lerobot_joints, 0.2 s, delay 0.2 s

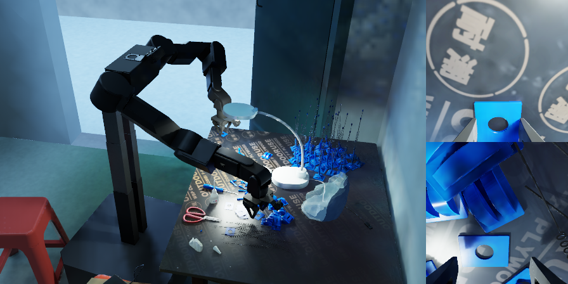R joints -56 -8 -34 -39 32 -10 88, 602 -228 26, 0 0 -100, -39 -92 0, 56. L joints 52 -60 -92 120 71 39 -64, 289 268 14, 1 0 -100, -41 -91 0, 32. Camera 880 -1461 1204, -29 77 -56, 94 35 0
{"right_j1.pos": -55.8, "right_j2.pos": -8.5, "right_j3.pos": -34.4, "right_j4.pos": -38.9, "right_j5.pos": 32.1, "right_j6.pos": -9.7, "right_j7.pos": 88.1, "right_grip.pos": 56, "left_j1.pos": 52.2, "left_j2.pos": -60.0, "left_j3.pos": -92.0, "left_j4.pos": 119.8, "left_j5.pos": 71.3, "left_j6.pos": 39.0, "left_j7.pos": -64.4, "left_grip.pos": 32}

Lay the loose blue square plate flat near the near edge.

{"right_j1.pos": -56.0, "right_j2.pos": -8.5, "right_j3.pos": -34.5, "right_j4.pos": -38.9, "right_j5.pos": 32.2, "right_j6.pos": -9.7, "right_j7.pos": 88.1, "right_grip.pos": 57, "left_j1.pos": 52.2, "left_j2.pos": -60.0, "left_j3.pos": -92.1, "left_j4.pos": 119.8, "left_j5.pos": 71.2, "left_j6.pos": 39.0, "left_j7.pos": -64.4, "left_grip.pos": 24}
